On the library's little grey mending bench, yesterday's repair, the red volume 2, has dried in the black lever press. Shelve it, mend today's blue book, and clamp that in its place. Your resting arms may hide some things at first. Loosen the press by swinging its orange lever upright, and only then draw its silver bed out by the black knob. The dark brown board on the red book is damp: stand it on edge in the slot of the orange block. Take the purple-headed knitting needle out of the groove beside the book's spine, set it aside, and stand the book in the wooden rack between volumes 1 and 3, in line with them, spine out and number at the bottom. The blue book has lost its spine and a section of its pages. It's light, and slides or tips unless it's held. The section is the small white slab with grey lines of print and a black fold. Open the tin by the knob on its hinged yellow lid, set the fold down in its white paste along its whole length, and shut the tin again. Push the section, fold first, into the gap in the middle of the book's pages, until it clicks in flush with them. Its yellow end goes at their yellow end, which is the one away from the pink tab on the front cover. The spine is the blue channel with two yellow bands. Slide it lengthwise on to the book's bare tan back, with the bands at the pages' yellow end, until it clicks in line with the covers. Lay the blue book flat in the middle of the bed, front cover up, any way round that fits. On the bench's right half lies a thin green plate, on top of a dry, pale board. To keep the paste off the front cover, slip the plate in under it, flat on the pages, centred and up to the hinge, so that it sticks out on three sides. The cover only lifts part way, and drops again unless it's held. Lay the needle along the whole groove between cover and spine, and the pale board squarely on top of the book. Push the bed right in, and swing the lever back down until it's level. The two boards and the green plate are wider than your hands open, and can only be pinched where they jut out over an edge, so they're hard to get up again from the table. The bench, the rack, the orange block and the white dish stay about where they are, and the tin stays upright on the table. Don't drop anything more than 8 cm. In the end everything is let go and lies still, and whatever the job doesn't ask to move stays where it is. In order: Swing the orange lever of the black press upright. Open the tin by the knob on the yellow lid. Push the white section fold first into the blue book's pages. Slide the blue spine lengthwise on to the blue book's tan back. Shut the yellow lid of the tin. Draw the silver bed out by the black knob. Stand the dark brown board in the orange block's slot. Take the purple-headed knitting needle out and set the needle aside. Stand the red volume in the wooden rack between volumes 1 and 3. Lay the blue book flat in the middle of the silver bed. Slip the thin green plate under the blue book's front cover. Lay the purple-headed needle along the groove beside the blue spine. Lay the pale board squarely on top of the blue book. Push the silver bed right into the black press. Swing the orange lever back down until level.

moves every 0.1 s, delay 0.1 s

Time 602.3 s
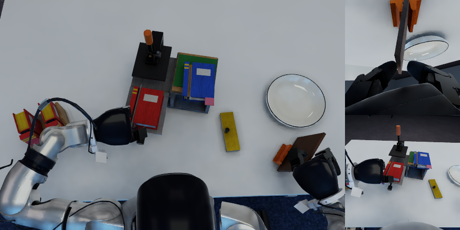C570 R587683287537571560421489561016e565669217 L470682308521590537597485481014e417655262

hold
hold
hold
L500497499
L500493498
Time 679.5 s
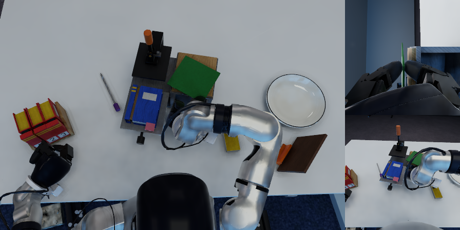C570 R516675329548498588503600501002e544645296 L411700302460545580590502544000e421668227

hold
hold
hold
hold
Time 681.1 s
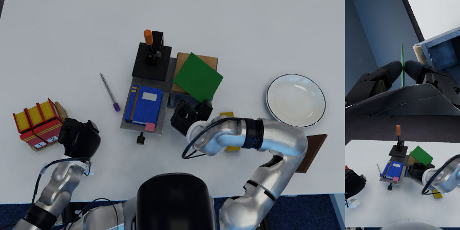C570 R520670324545505589464593513002e559649289 L429687311437552557571510569000e417663235

R499491499508497513500 L525489505493493496505
R496488499508496515500 L523495501490494495508
R496487499509495517500 L523495501489494494508
R497486499510495520500 L532488504489497493513
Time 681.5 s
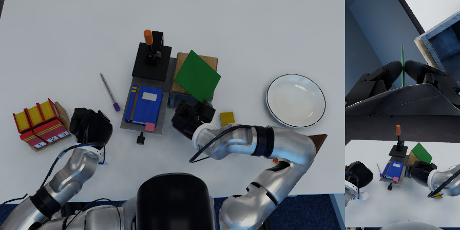C570 R520668323540506591448584517002e563652285 L438680314436559549566510575003e416664247

R495484499511494520500 L534492501486499492512
R495487500508495514500 L524498499488500495510
R495486500508495513500 L523497499487502494517
R495487500508495514500e506513490 L526492500487505492515
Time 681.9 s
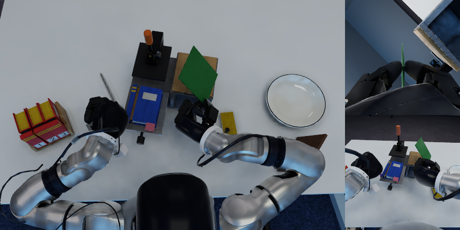C570 R519664322534507594431570520002e568655280 L450676316442570541567512573010e418667263

R497489500507496513500e506514491 L526489502490506492512
R495485501509494515500 L525493499488508493516e514501526
R495482501510493517500 L527492498488512492514e514501524
R495482500511492519500 L528490497489516492517
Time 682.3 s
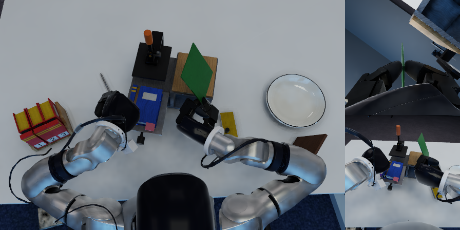C570 R518662322527507596419555519002e571659276 L460673316454581536575514564021e422666272

R494480499511491519500 L525490495490517492515
R493479499511490519500 L523493494490518493516
R493479498510489519500 L523493494491520493513
R493480498509488520500 L521495494491521495510
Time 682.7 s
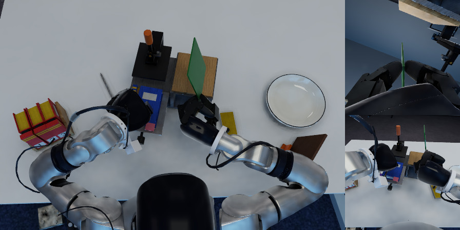C570 R516657321513503599405530512002e572664272 L470671313472591532590513543033e425666278

R494481499508489520500 L520496494492521495508
R495481499507488519500 L518498493492521496506
R497482498505487518500 L517499493492522497506
R498484498503487518500 L516500492492523498505
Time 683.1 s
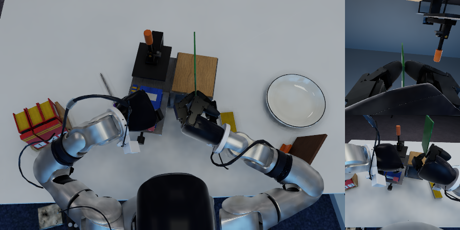C570 R514652321501499600400509501002e572668270 L476671311483595528597511521036e427666280

R498485497500486518500 L515502492492523499505
R499487497497485518500 L513504492493521500505
R501489496495485517500 L512505493494520500505
R502492496493485517500 L509506495496516501505
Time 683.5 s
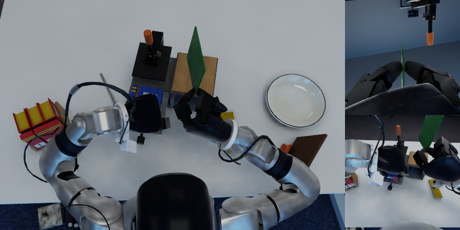C570 R513647321485497599402488484002e572671270 L480673308491597521599510494036e429666283

R503494495492485516500 L507506497498512501505
R504497494490485516500 L504503499500507500505
R505499494489485515500 L503499500501504500505
R505501494487485515500 L502498500500502500505
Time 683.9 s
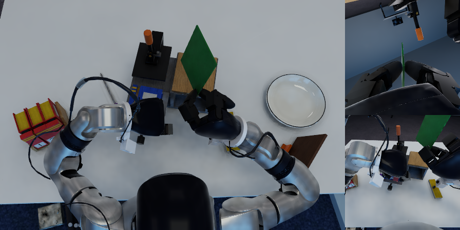C570 R514645320467503594410469470002e572672268 L482675307493598519598511482036e431667284

R505503494487486514500 L502498500500501500505
R505507493486486514500 L502497500501501500505
R505508493486486514500 L502497500501501500505
R505511493486486514500 L502497501501501500505
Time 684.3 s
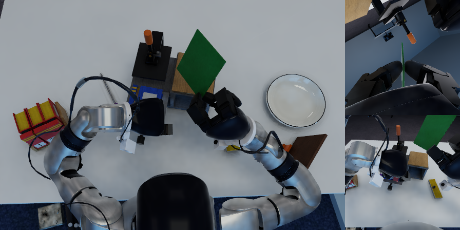C570 R515647318451511587422449463002e573673265 L482675307493598518598510482036e431667284

R504512493486486513500 L502497501501501500505
R504515493486486513500 L502497500501501500505
R503517492486485514500 L502497500501501500505
R503520492486485515500 L502497500
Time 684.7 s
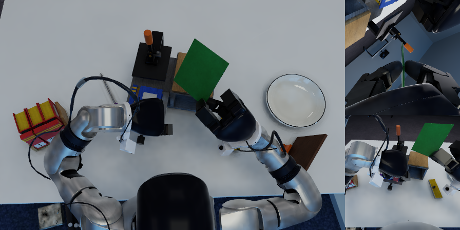C570 R516652316436516575437432461002e573675262 L482675307493598518598510481036e431667284

R502522492486485515500 L502497501
R502525492486485514500 L502497501
R502527492486484513500 L502497501
R502529492486484513500 L502497500
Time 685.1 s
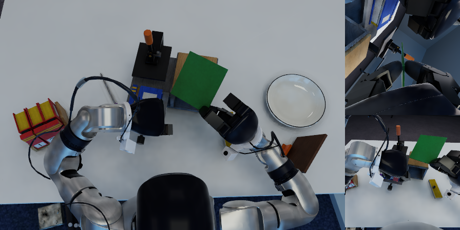C570 R517659314422515561456418464002e572678260 L482675307493598518598510481037e431667284

R502530492485484513500 L502497500
R503529491485484513500 L502498500
R503527491485485512500 L502498500
R502520493489489509500 L501498501
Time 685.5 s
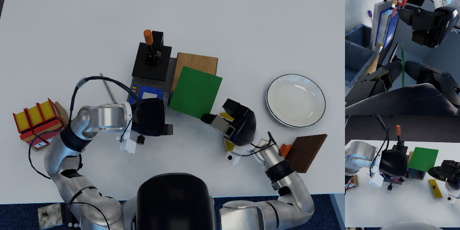C570 R517669312411513544473408472002e571681260 L482675307493598518598510481037e431667284

R502515493490491508500 L501497501
R502512492490492507500 L501497501
R503511492490492507500 L501498500
R502510493491493506500e496508496 L501498500
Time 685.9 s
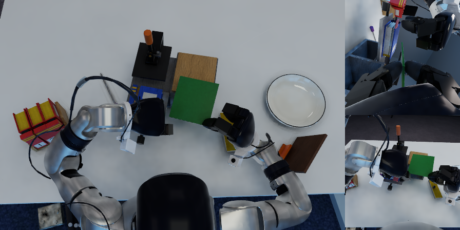C570 R518674310407511534482404480002e570682261 L482675307493598518598510481037e431667284

R502507495493495505500e495509496 L501498500
R502505494492495505500 L501498500
R503504493491495505500 L501498500
R503506492489494506500 L501498501
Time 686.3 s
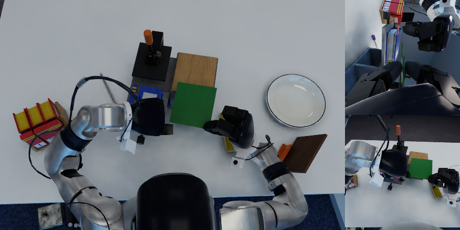C570 R518677308404509527487402488002e569684260 L482675307493598518598510481037e431667284

R502506493489495505500 L501498501
R501504494493497503500 L501498500
R501502496496498502500 L501498500
R500501496498498502500 L501498500
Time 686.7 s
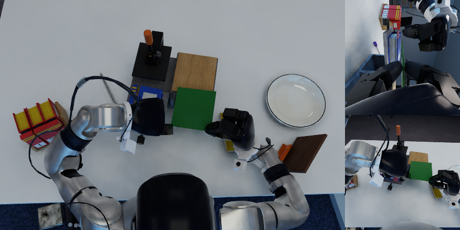C570 R519678307403508523490401496002e569684259 L482675307493598518598510481037e431667284

R499501496498498502500 L501498501
R500501497 L501498501
R500501497 L501498500
R500500497 L501498500
R500500497 L501498500
R500500497 L501498501
R500500497 L501498500
R500500497 L501498500
R500500497 L501498500
R500500498 L501498501
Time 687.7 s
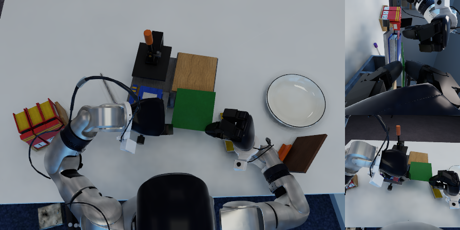C570 R519678307403508522491400497002e569684259 L482675307493598518598510481037e431667285

R499500498 L501498501
L501498500
hold
hold
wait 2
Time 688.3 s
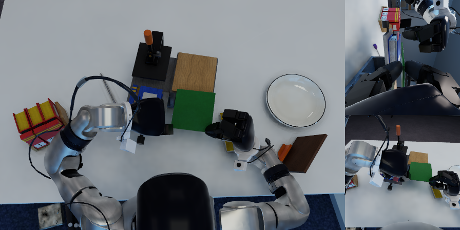C570 R519678306403507521492400498002e569684259 L482675307493598518598510481037e431667285

hold
hold
hold
L500506502
L500511503
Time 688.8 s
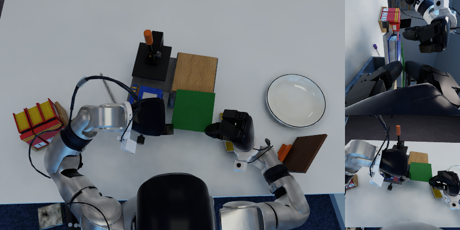C570 R519678306403507521492400498002e569684259 L483675307493598519598511481037e431667285

L499514503
L499513503
L499511503
L499510502
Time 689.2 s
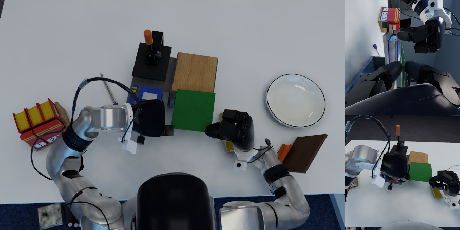C570 R519678306403507521492400498002e569684259 L483679308493598519598511480037e431669284

L499509502
L500506501
L500506501
L499507501
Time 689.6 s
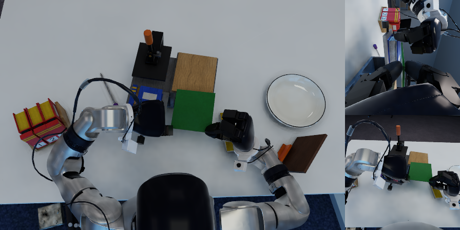C570 R519678306403507521492400498002e569684259 L482681308493598519598511481037e432671283

L499506501
L500503501
hold
hold
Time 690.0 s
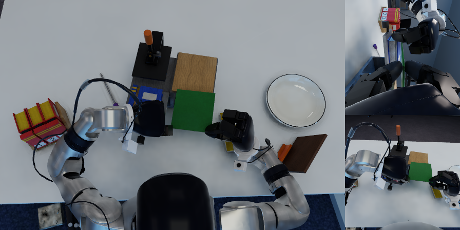C570 R519678306403507521492400498002e569684259 L482682309493598519598511481037e432671283

hold
hold
L500501500500500500479
L500501499500500500479
L500501499500500500485
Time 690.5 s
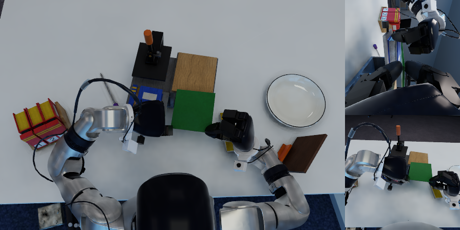C570 R519678306403507521492400498002e569684259 L482682309493598519598511481030e432672283

L500500499500500500494
hold
hold
L500498499499500492500
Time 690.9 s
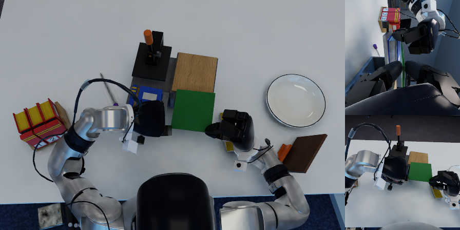C570 R519678306403507521492400498002e569684259 L482682309493598519598511481023e431672283

L500495499497501486500
L499492500496501481500
L499491500496501480500
L498490501496500479500
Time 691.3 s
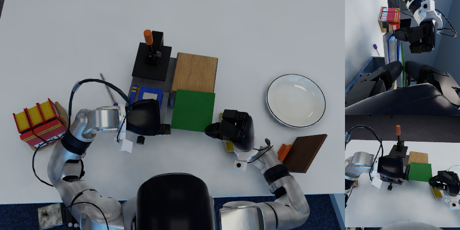C570 R519678306403507521492400498002e569684259 L483681308509598516598494481023e431674281

L497490501496500480500
L497489501496500480500
L497489500496500480500
L496489500497500480500
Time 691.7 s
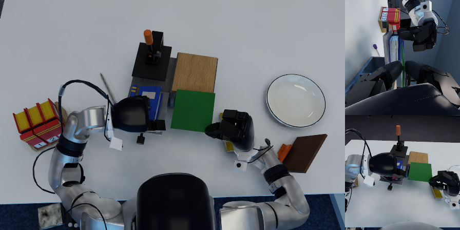C570 R519678306403507521492400498002e569684259 L482678309533594511594470482022e430678277

L495489500497500480500
L495490501497501480500
L495490501496501479500
L496493500497501486500
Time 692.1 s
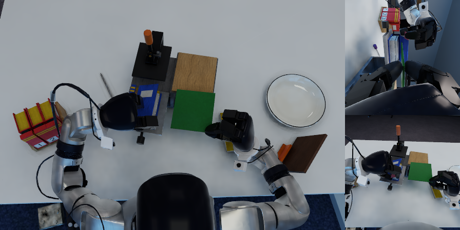C570 R519678306403507521492400498002e569684259 L481675309554584508583447484022e430682275

L498496499499500493500
L499498499
L500498499
hold
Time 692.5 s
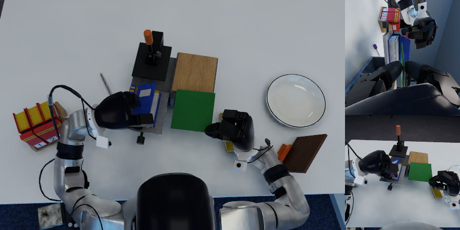C570 R519678306403507521492400498002e569684259 L480674309562578507578440485022e431684274

hold
hold
hold
hold
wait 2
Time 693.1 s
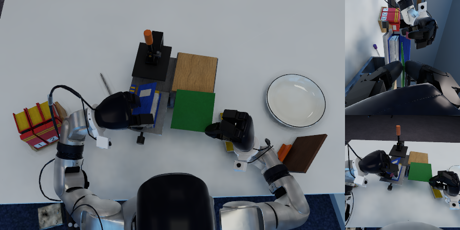C570 R519678306403507521492400498002e569684259 L481674309562578507578440485022e431684274

hold
R490501502500501502500
R479503505501502504500
R469505507501502503500
R466508507
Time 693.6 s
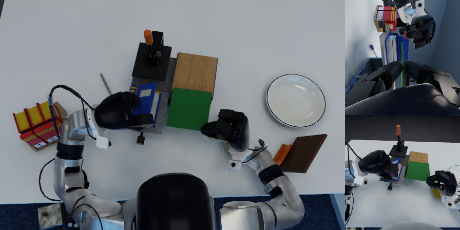C570 R515678307403502523497400498002e567687259 L481674309562578507578439485022e431684274

R477507504
R479506503
R479505502
R482504502
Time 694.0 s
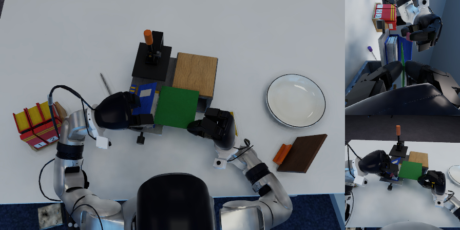C570 R507680309403502524498400499002e562691262 L481674309562578507578439485022e431684274

R484504501
R485504501
R485504502
R489504501
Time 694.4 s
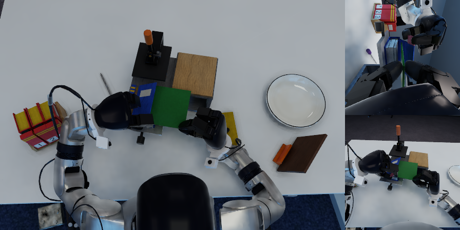C570 R502681310403502524498400498002e559693263 L481674309562578507578439485022e431684274

R490503501
R490503501
R489502501
R490502500
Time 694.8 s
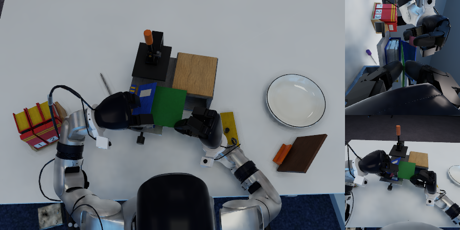C570 R499681310403502524498400498002e557694264 L481674309562578507578439485022e431684274

R491502500
R490502500
R492501500
R494501499
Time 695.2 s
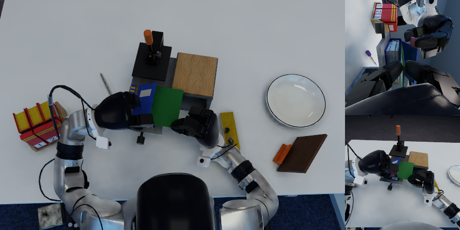C570 R497682311403502524497400499002e556695265 L481674309562578507578439485022e431684274

R496501499
R496501499
R496501499
R496501499
R496500499
R496500498
R496500498
R496500498
R496500498
R496500498
R496500498
R497500499
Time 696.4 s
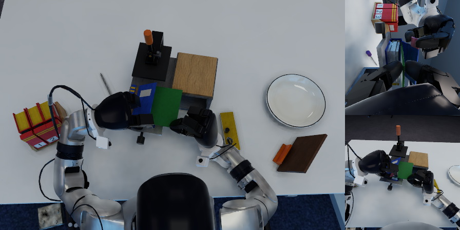C570 R496682311403503524497400499002e555695265 L481674309562578507578439485022e431684274

hold
hold
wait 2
R499500500499500500500
R499501500498499500500 L501500500
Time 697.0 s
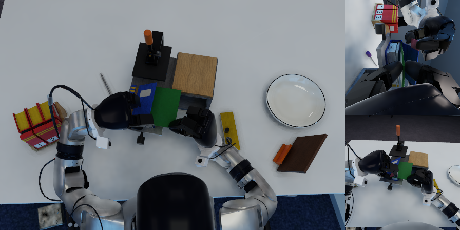C570 R496682311403503524496400498002e555695266 L481674309562578507578439485022e431684274

R498501500 L502500499
R498502500 L503500499
R497502501 L503500500
R497502501500500501500 L503500500
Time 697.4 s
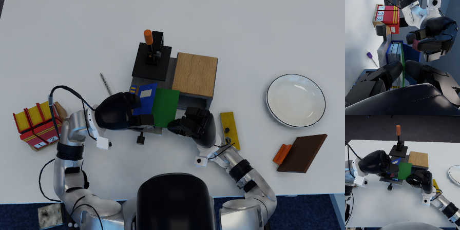C570 R495682310403504523496400499002e555696266 L481674308562578507578440485022e431684274

R496502501500500502500 L502500500
R496502501
R497502501
R498502500500501501500
